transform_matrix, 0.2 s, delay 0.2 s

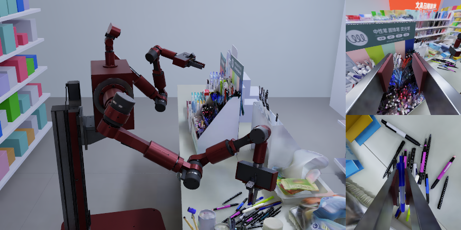R 544 -568 104, -15 -13 -98, -61 79 -2, 9. L 553 244 478, 78 -57 -24, -59 -81 0, 30. Base. Camera -41 -1800 958, 19 92 -34, 98 -21 0
right matrix: -0.780 -0.608 -0.146 0.544 -0.594 0.794 -0.132 -0.568 0.196 -0.016 -0.980 0.104; gripper: 0.009
left matrix: 0.196 -0.591 0.782 0.553 -0.144 -0.807 -0.573 0.244 0.970 0.000 -0.244 0.478; gripper: 0.030
base: 0.000 0.000 0.000

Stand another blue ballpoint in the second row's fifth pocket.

right matrix: -0.425 -0.902 0.071 0.613 -0.866 0.383 -0.321 -0.474 0.262 -0.198 -0.945 0.134; gripper: 0.001
left matrix: 0.195 -0.592 0.782 0.553 -0.144 -0.806 -0.575 0.244 0.970 0.000 -0.242 0.478; gripper: 0.029
base: 0.000 0.000 -0.002
